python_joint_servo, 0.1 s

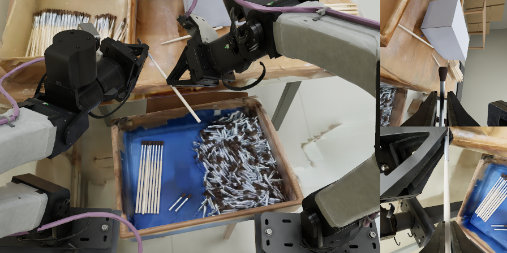R joints 27 87 54 -31 -45 14, 237 27 346, -5 77 -63, 39 -57 -72, 4. L joints -20 62 15 25 9 -77, 299 90 342, 80 -47 -37, 24 -33 91, 8. Camera -130 -11 906, 44 1 -90, 3 -100 0
right.servo_j([0.476, 1.516, 0.934, -0.533, -0.787, 0.239])
right.gripper.move(0.004)
left.servo_j([-0.353, 1.083, 0.259, 0.435, 0.159, -1.337])
left.gripper.move(0.008)

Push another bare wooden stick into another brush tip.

right.servo_j([0.484, 1.539, 0.955, -0.518, -0.782, 0.251])
right.gripper.move(0.000)
left.gripper.move(0.000)
